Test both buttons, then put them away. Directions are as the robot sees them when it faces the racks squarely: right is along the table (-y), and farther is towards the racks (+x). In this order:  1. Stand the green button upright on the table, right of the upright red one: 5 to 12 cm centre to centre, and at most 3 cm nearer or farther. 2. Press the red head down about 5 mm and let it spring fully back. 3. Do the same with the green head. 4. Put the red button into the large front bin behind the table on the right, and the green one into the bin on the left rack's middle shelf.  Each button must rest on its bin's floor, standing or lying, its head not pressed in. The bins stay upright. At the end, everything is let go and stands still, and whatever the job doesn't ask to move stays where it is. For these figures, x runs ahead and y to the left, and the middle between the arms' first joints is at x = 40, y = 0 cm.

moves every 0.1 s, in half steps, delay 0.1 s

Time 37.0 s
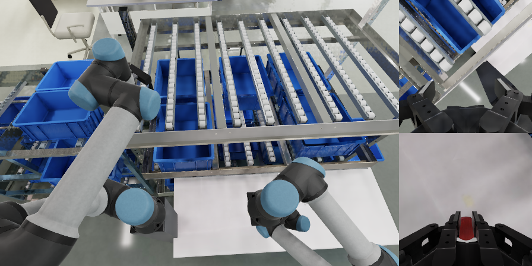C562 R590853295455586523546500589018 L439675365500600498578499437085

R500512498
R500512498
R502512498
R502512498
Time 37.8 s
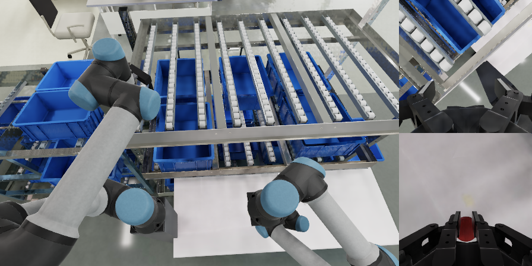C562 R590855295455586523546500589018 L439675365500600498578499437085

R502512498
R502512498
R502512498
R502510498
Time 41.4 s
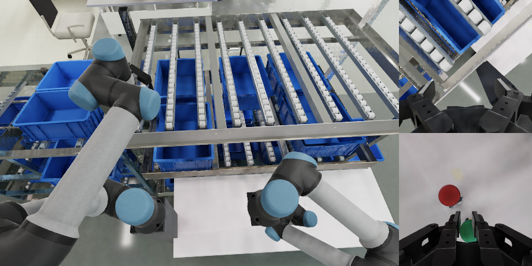C562 R607853295466593517546500589018 L439675365500600498578499437085

R512502503
R508502501
R506502501
hold
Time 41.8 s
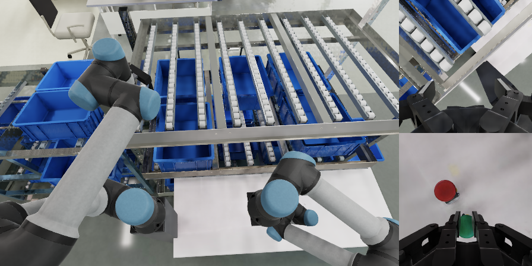C562 R608853296468593516545500589018 L439675365500600498578499437085

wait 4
R498502500
R498506500
R498508500
R496510500
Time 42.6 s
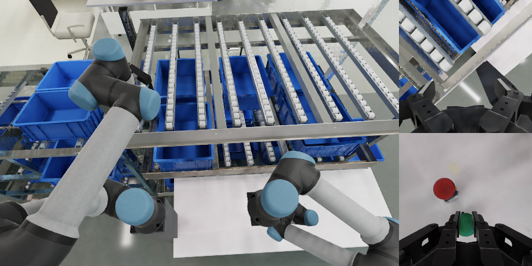C562 R609854296469594516545500589018 L439675365500600498578499437085

R496510502
R494510501
R494508501
R494508501
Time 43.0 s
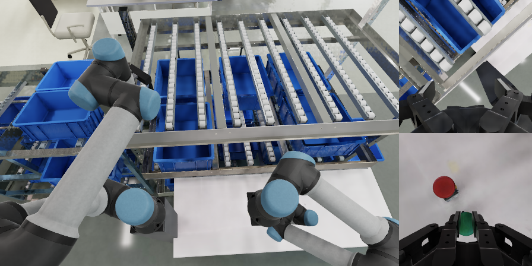C562 R610855296469594516545500589018 L439675365500600498578499437085

R494508503
R494510503
R494510503
R494510503
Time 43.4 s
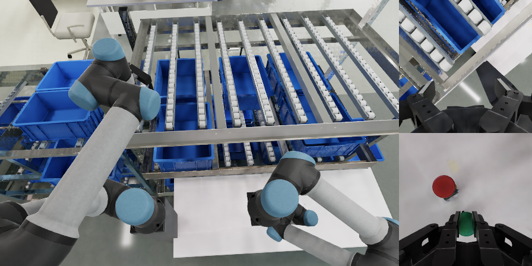C562 R610855296469594516545500589018 L439675365500600498578499437085

R494510503
R494510503
R494508503
R494506503
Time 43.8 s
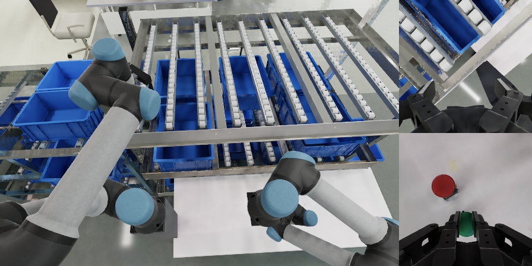C562 R610856296469594516545500589018 L439675365500600498578499437085

R494504503
R494504503
R494502503
R496502502
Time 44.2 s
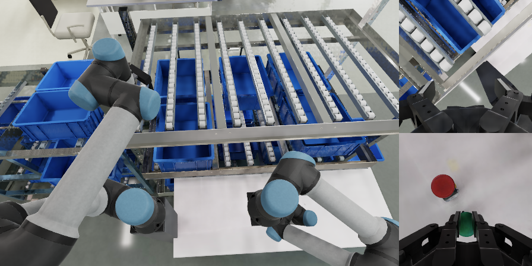C562 R609857296469594516545500589018 L439675365500600498578499437085

hold
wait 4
R500490500
R500482500
R502478500507508513540
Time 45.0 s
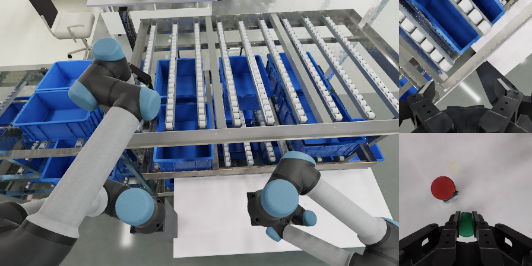C562 R609857296468593516545500589018 L439675365500600498578499437085

R504478498515514524540
R506478497522520535540
R508480497527524542540
R511480495529526546533
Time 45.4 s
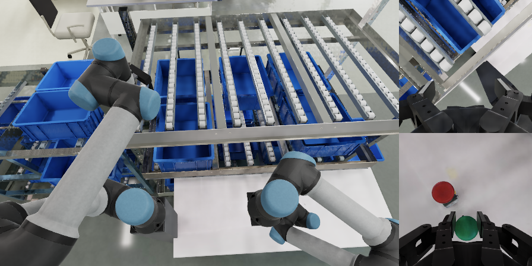C562 R608855296461589523549499587039 L439675365500600498578499437085

R513480495528528548517
R513484495522520535506
R511486495515514524506
R509490495508508513500
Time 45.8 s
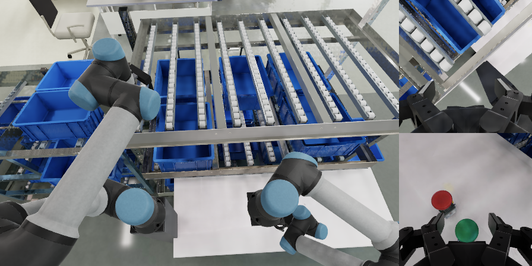C562 R609853296449577537558500581064 L439675365500600498578499437085

R508494497503504506500
R508496497
R508498497
R506498497
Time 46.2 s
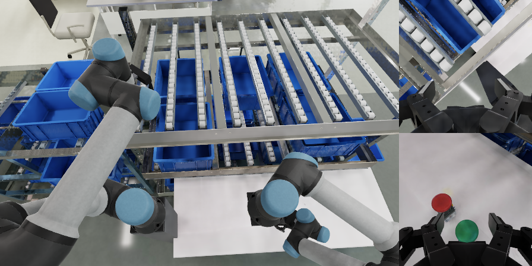C562 R609852296446574541560500580064 L439675365500600498578499437085

R504500498
hold
hold
hold
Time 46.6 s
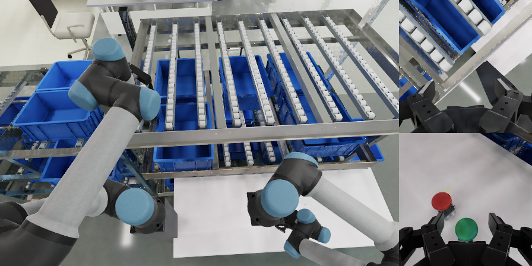C562 R610852296446574541560500580064 L439675365500600498578499437085

hold
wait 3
R498512502
R496524502
R496530502
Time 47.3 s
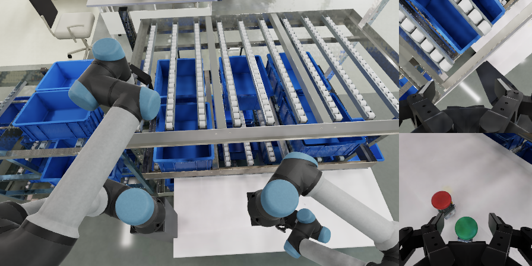C562 R610853296446574540560500580064 L439675365500600498578499437085

R496538502
R498542502
R498546502
R498546502
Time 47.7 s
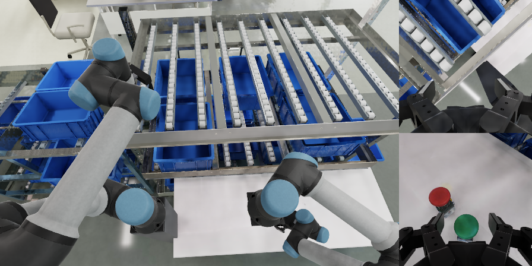C562 R610857296446574540560500580064 L439675365500600498578499437085

R498536502500500500460
R498524502500500500460
R498514502500500500460
R498508502
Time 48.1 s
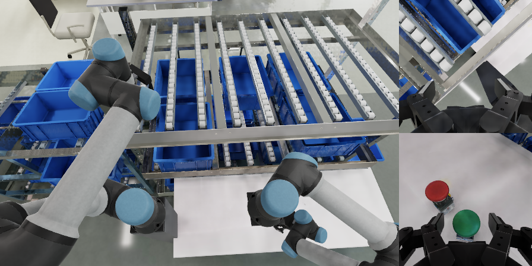C562 R610861296447574540560500580057 L439675365500600498578499437085

R498504502500500500460
R498504502502500500463
R498502502502500500463
R498500502500500500463
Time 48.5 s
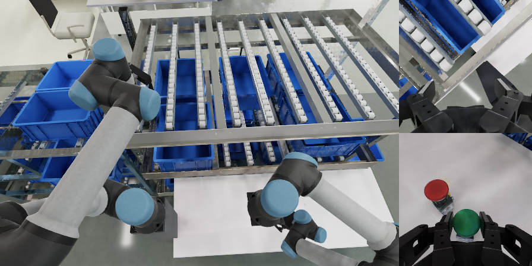C562 R610862296447574540560500580037 L439675365500600498578499437085

R498488500
R500474500
R499466490500490500490
R502462480500478500490
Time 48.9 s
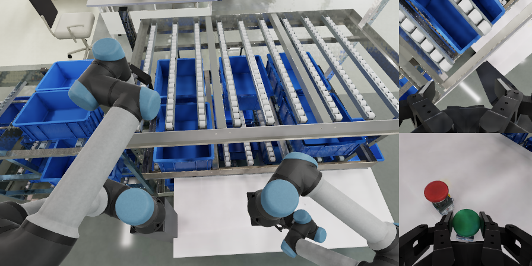C562 R609861296446574540560500580037 L439675365500600498578499437085

R503466476500476500490
R504466470500468500490
R502466466500462500490
R504470470500466500490
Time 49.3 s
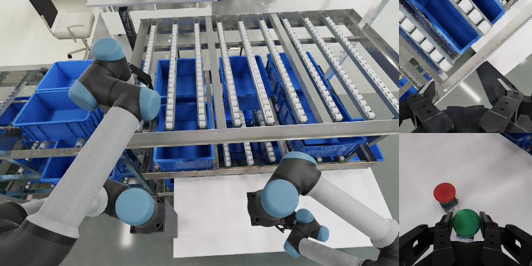C562 R609858294444574536554500584037 L439675365500600498578499437085

R504468468500462500490
R504468466498460500490
R504470470498464500490
R503476476498474500490
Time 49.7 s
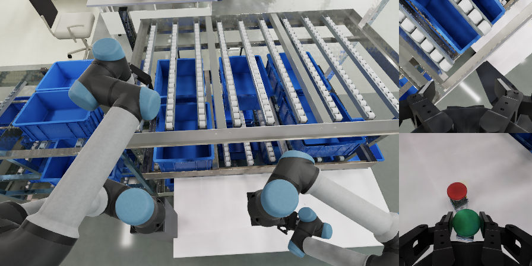C562 R610854290438574526538499592037 L439675365500600498578499437085

R502484484500484500490
R503488490500490500490
R503492494
R502494496
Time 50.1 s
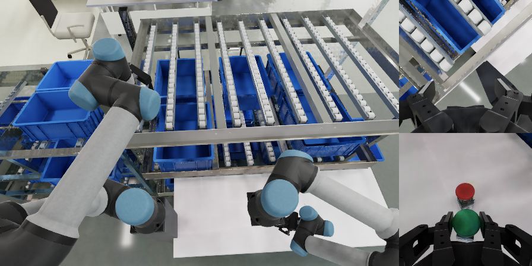C562 R609853288436574521530499595037 L439675365500600498578499437085

R502494496
R502494496
R502496498
hold
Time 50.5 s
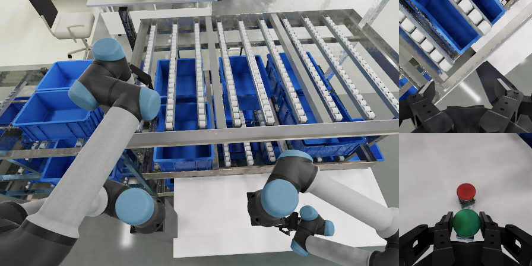C562 R610852288436574520529500596037 L439675365500600498578499437085

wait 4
R493504491
R472514466500500498490
R441524436498500496490
R402532412
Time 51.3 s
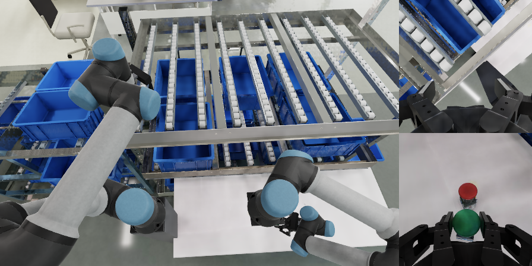C562 R609852286436575519529500596037 L439675365500600498578499437085

R365532403
R340526408
R329514429
R341502453502502504490
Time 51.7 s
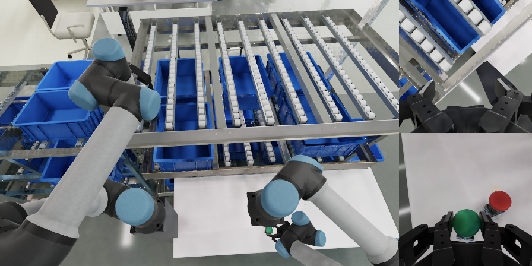C562 R596856274438576519529500596037 L439675365500600498578499437085

R372494476501502506490
R412492491503502506490
R447494502
R471496505
